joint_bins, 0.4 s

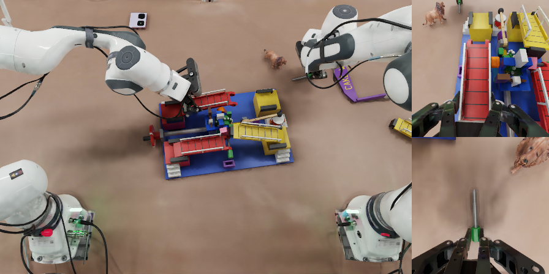R joints 32 30 -19 -121 10 150 -95, 567 -415 18, 2 -7 -100, 97 22 0, 17. L joints 32 67 -78 -129 88 142 -17, 379 54 121, 8 -48 -87, -99 -16 -1, 52. Camera -94 15 1027, 35 1 -94, 1 -100 -1

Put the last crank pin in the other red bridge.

127 119 133 146 123 107 114 1 128 128 128 128 128 128 128 35
